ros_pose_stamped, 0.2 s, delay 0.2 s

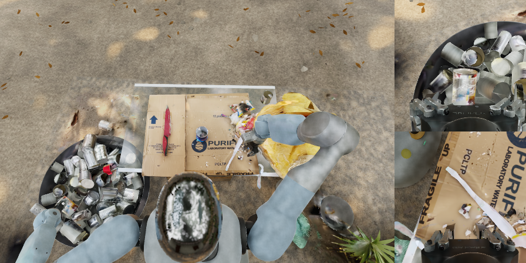R 417 -256 518, -4 11 -99, 94 34 0, 38. L 128 747 408, 28 42 -86, 83 -56 0, 97. Camera -26 -28 1692, 43 3 -90, 2 -100 -2
right_pose: {position: {x: 0.4170, y: -0.2565, z: 0.5185}, orientation: {x: -0.574, y: -0.816, z: -0.036, w: 0.049}}
right_gripper: {position: 0.0378}
left_pose: {position: {x: 0.1282, y: 0.7468, z: 0.4085}, orientation: {x: -0.853, y: -0.453, z: -0.230, w: 0.121}}
left_gripper: {position: 0.0975}

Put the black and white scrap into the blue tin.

right_pose: {position: {x: 0.4103, y: -0.2359, z: 0.4881}, orientation: {x: -0.560, y: -0.827, z: -0.036, w: 0.048}}
right_gripper: {position: 0.0368}
left_pose: {position: {x: 0.1280, y: 0.7469, z: 0.4085}, orientation: {x: -0.853, y: -0.453, z: -0.230, w: 0.121}}
left_gripper: {position: 0.0976}
